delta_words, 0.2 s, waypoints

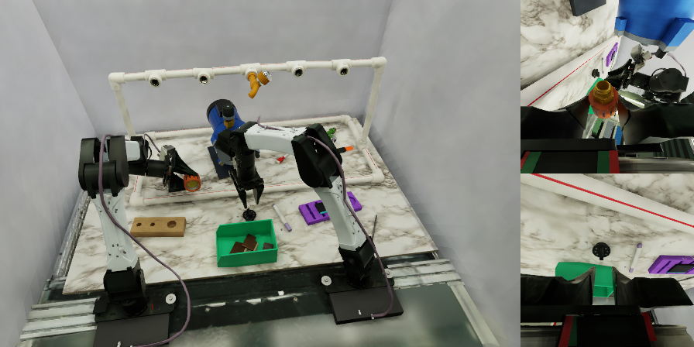R -33 808 709, 0 100 2, 93 0 37, 30. L -229 772 769, 91 36 19, 32 -93 19, 52. Camera 886, 0 70 72, 100 0 0

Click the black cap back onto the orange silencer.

R left 4 down 4 near 12 tipnear 1 ccw 1 open 1 L right 0 close 41
